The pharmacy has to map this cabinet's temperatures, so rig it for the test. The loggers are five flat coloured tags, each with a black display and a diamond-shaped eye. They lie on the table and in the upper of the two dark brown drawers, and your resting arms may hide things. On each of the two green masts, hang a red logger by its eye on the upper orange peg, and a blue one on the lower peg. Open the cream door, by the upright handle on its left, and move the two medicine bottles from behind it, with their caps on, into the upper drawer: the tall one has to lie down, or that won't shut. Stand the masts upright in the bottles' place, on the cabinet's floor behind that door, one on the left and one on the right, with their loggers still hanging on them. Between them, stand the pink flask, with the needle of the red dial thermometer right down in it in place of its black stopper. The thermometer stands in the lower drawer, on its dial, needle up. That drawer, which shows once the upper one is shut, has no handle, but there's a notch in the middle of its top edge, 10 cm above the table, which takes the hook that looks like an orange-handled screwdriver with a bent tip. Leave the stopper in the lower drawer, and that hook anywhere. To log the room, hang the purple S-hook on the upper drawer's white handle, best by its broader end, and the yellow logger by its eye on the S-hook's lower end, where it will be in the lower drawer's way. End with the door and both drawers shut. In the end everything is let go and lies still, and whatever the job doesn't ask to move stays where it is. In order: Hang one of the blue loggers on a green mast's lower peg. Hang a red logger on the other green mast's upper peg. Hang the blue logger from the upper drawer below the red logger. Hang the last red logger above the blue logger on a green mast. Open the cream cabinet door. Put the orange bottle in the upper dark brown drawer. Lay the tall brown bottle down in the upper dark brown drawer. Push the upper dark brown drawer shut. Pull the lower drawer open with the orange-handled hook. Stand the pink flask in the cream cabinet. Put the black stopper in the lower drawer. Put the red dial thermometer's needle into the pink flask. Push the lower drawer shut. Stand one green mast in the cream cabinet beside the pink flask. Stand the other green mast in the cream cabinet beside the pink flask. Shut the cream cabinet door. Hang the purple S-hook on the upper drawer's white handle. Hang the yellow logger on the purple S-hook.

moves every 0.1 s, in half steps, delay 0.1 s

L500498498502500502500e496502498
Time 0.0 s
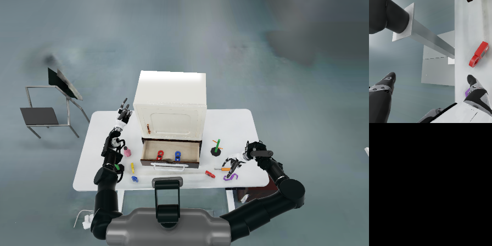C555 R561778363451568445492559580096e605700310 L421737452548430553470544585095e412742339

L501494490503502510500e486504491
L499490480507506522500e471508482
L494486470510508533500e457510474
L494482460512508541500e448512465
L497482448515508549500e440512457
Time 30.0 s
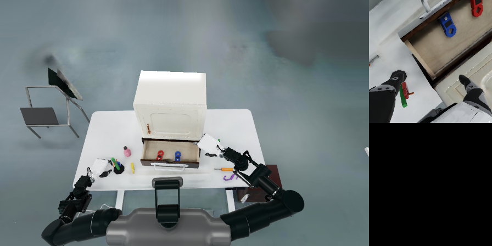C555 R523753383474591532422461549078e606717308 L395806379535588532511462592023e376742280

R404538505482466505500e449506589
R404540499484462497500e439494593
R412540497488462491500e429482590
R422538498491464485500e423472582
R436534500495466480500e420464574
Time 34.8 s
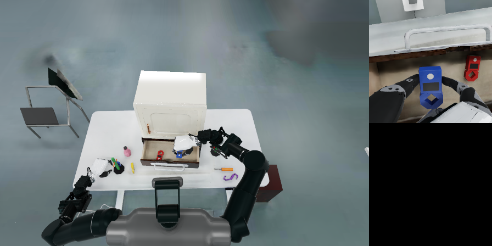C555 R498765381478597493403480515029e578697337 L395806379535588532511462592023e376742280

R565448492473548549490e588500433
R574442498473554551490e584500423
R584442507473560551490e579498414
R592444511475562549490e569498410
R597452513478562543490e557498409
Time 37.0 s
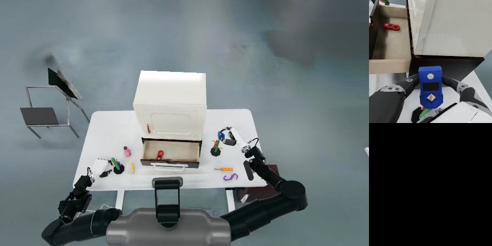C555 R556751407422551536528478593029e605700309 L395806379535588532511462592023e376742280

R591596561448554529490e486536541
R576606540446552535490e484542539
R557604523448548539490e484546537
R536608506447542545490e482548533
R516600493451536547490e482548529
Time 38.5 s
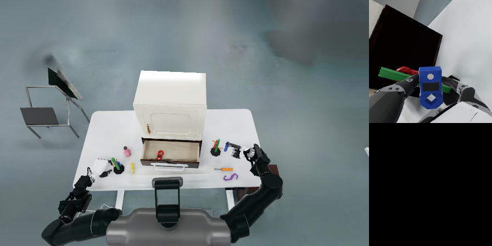C555 R572794415421529555547585523029e597722323 L395806379535588532511462592023e376742280

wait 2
R498502500500502498490
R494502500498506496490
R486502501498506498490
R482500507498504498490
R475502509
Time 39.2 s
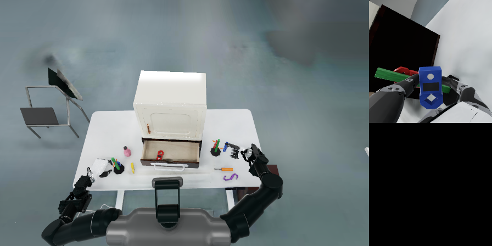C555 R571796415424531557550585520029e596722324 L395806379535588532511462592023e376742280

R469502510
R471504510e485494517
R473506511e485492519
R477496515
R483498509
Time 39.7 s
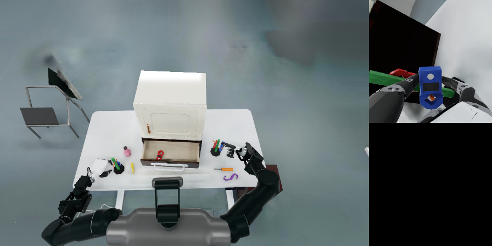C555 R565797417424532557550585519029e594722327 L395806379535588532511462592023e376742280

R494498504502500500521
R498498502502500500521
R500500500500500500517
R500500500500500500505
hold
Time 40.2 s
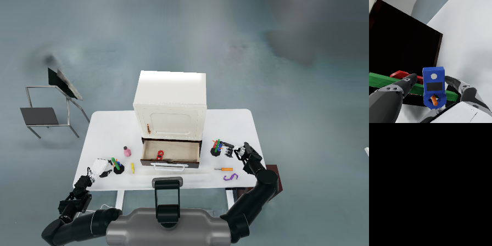C555 R563797417424531557550584520039e593722328 L395806379535588532511462592023e376742280

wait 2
R510498497
R519496491
R525498487
R517500489
R521484485
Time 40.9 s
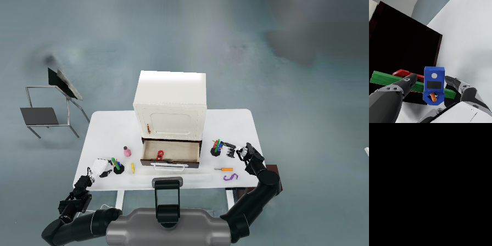C555 R566796416424531558550584520039e595720326 L395806379535588532511462592023e376742280

R527468479e519462483
R529458486e519458483
R518450497
R510472499
R506490500
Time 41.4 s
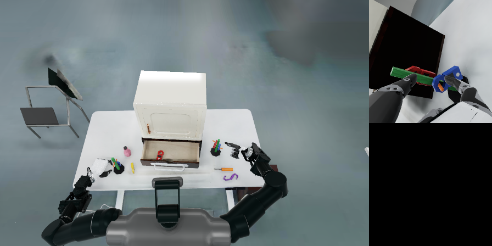C555 R571789412424531557550585520039e598715323 L395806379535588532511462592023e376742280

hold
hold
hold
hold
hold
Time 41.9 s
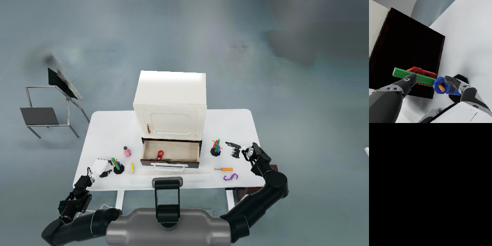C555 R571789412424531557550584520039e599714322 L395806379535588532511462592023e376742280

hold
hold
hold
hold
hold
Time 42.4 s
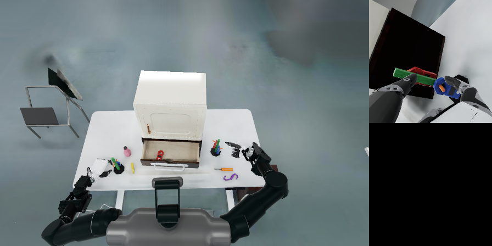C555 R571789412424531557550584520039e599714322 L395806379535588532511462592023e376742281

hold
L497498510498500502500e498498508
L486496533496500504500e496498530
L470486562496498508500e495494556
L461472584495498512500e496488572
L455460590497496512500e498482576
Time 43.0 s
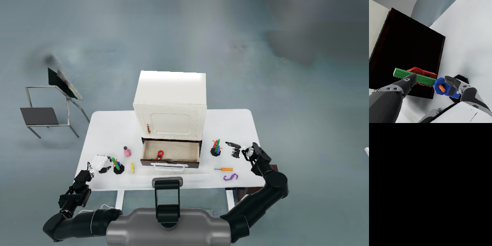C555 R571789412424531557550584520039e599714322 L391806387531591528512467594023e375741287

L458452580499496510500e498480564
L469462554500496508500e500484542
L487480525e499492518
L496496506
hold
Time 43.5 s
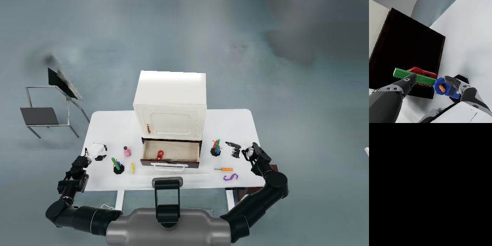C555 R571789412424531557550584520039e599714322 L384799400525593528511469594024e375738299

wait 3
L510494505502504500500e500498504
L539480514506514500500e499492514
L579460524508528498500e499484526
L615442528512540499500e500474536
L635428526516548501500e500466542
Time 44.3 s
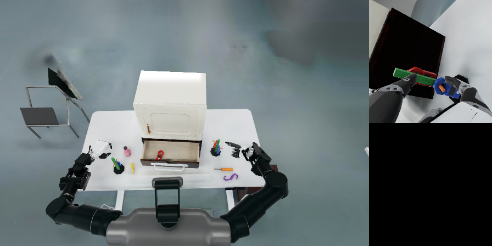C555 R571789412424531557550584520039e599714322 L395794403529592527524465591024e375735302

L646422510516554501500e502458544
L645420492516558503500e502450544
L634424475514558505500e504444540
L618430461512554505500e504442534
L599440449512550507500e505442526
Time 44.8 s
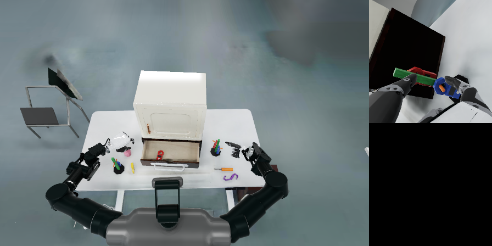C555 R571789412424531557550584520040e599714322 L430777401540589521563457564024e376724313

L577450444510546507500e505444520
L557460447506538506500e505450514
L541468452504530506500e504458508
L528476462504522504500e502468504
L515486479504512502500e502482502
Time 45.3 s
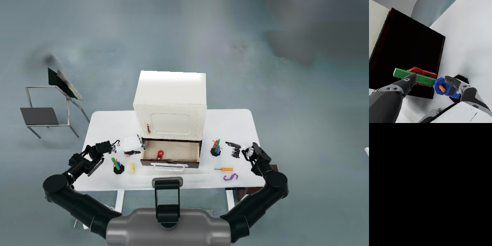C555 R571789412424531557550584520040e599714322 L446767387541591511583458537024e376712317

L506494492e500494500
L502498496
hold
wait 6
L510504501500504502500e505500510
L534514502502516508500e520498533
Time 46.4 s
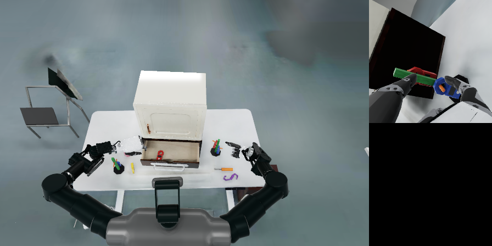C555 R571789412424531557550584520040e599714322 L448766385540591511585459533024e378709318

L564526502507530516500e541492562
L584532503515540527500e562480580
L586534505520546535500e579466585
L576526510524548541500e592454577
L555518515524544543500e593450561
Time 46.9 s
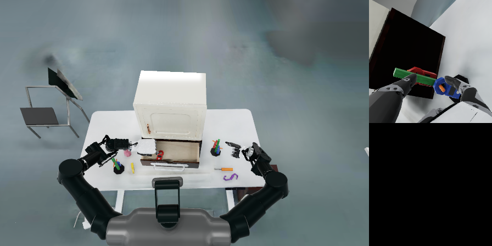C555 R571789412424531557550584520040e599714322 L463774385522597511598478502024e389705332

L535508520522536537500e580454542
L519502517517522525500e553468523
L510498509507508510500e524484509
L504498504
hold
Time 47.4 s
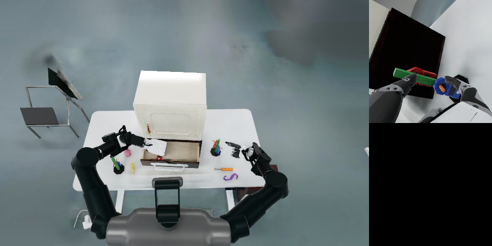C555 R571789412424531557550584520040e599714322 L469777388503598521598502479024e403697340

hold
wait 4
L500510500500500500525
L500520502500500500525
L498538502500500500513
L498550502
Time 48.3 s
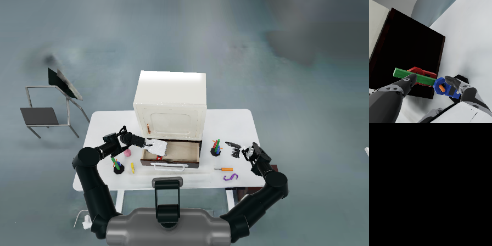C555 R571789412424531557550584520040e599714322 L469779389503598521598502480044e404699341

L498546500
L500534500
L500516500498500500460
L500506498498500500460
L500502498498500500475
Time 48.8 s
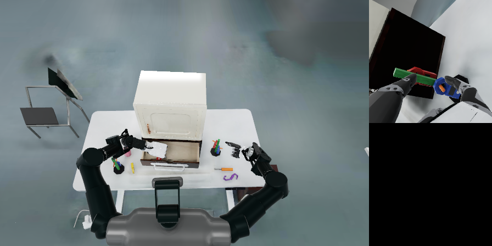C555 R571789412424531557550584520040e599714322 L469787389502598521598502480029e406703343

L500502498500500500475
L500502498500500500475
L500492498
L500482498
L500464498
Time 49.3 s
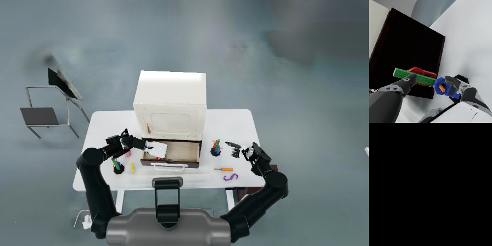C555 R571789412424531557550584520040e599714322 L469786389502598520598502480029e406703343

L500452500
L500458502
L500468500
L500484498e504482496
L500494500e506488500
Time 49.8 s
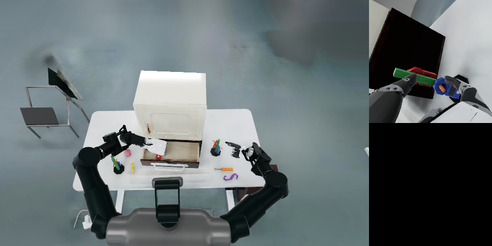C555 R571789412424531557550584520040e599714322 L469777389502598520598502480029e405698341

hold
hold
hold
L506496496498500496490e498500500
L520486493495496488490e494504498
L539474488491490477490e486506495
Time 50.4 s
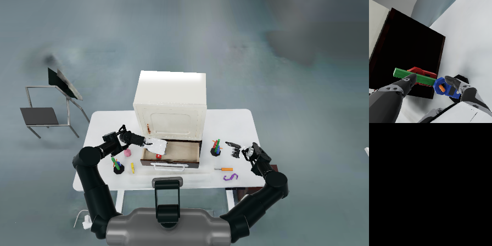C555 R571789412424531557550584520040e599714322 L470776389505598520598499480029e405697341

L553458483486482467490e478508491
L561442479480478459490e473510488
L563424481477474451490e469512486
L559410483473470446490e465514482
L551396487469468446490e463516480
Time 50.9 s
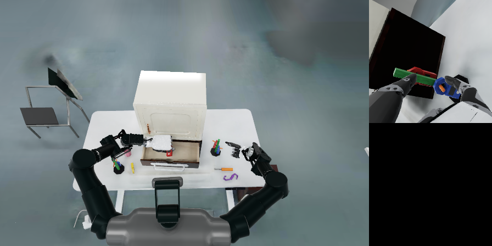C555 R571789412424531557550584520040e599714322 L486760385538592508593462502029e400699339

L539388490463468444490e463516478
L524384493459470444490e463516476
L510388495457472448490e461516474
L498392492457474452490e462514470
L489402489454476455490e464512468
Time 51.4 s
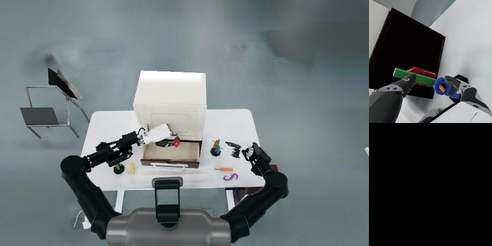C555 R571789412424531557550584520040e599714322 L495730383578563495558432545029e391703333

L483414487454480459490e466512468
L479428483456486464490e468510468
L479442479458490470490e472508468
L479452475459492474490e474506470
L483462473465496478490e478506471
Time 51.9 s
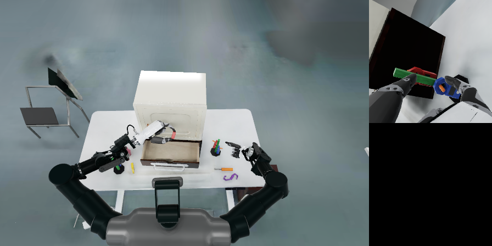C555 R571789412424531557550584520040e599714322 L491709379595529489526444578029e383705326

L485474473471498484490e481504475
L489482475477500489490e485502479
L493488480484500493490e489502483
L495494488490500497490e493502490
L496498496e496500496
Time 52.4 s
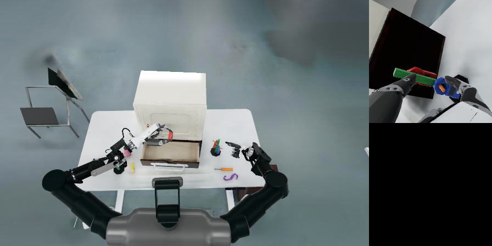C555 R571789412424531557550584520040e599714322 L489703373598515485520460589029e379706321

hold
hold
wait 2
L498500502e498502498
L492506506492498498490e496504496
L481514515484494493490e492508492
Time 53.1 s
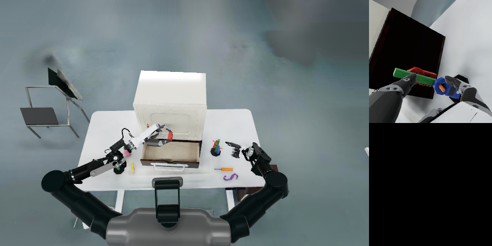C555 R571789412424531557550584520040e599714322 L488703373598514485520462590029e379706320

L473524523476490493490e491512485
L464532526468488490490e487514481
L454542528463486488490e485516475
L448552529459484486490e484516471
L440560529453484485490e484516467
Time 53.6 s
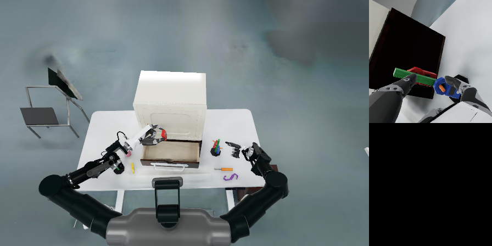C555 R571789412424531557550584520040e599714322 L479711379600502492508486599029e376709315

L434568526447482483490e482514463
L426574526445478481490e482512459
L423580520443476479490e484508457
L419584514439474477490e485502453
L418588505439474475490e487498453
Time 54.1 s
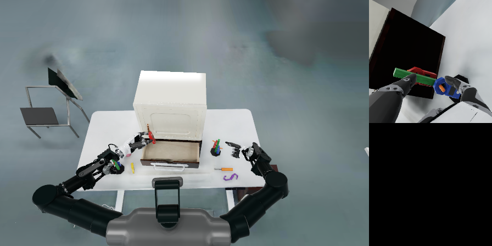C555 R571789412424531557550584520040e599714322 L462728385598484514493536593029e372712306

L416588495439472475490e489492453
L414588489439470475490e491486453
L417584479441470473490e492480456
L419584473441468473490e496476460
L422580470443468473490e498472466
